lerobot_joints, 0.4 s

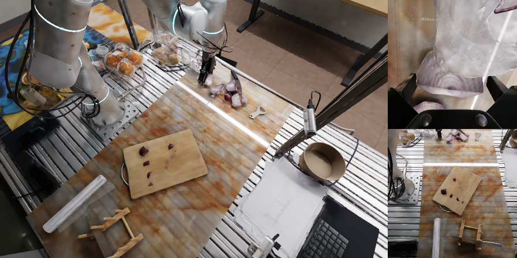R joints 43 -38 31 118 -36 57 -93, 236 497 15, 1 0 -100, -20 98 0, 95. Camera 658 -83 790, -31 34 -89, 75 67 0
{"j1.pos": 43.0, "j2.pos": -38.1, "j3.pos": 30.6, "j4.pos": 118.3, "j5.pos": -36.1, "j6.pos": 56.7, "j7.pos": -92.5, "grip.pos": 99}

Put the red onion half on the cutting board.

{"j1.pos": 43.3, "j2.pos": -38.7, "j3.pos": 30.0, "j4.pos": 118.7, "j5.pos": -36.7, "j6.pos": 57.6, "j7.pos": -92.0, "grip.pos": 99}
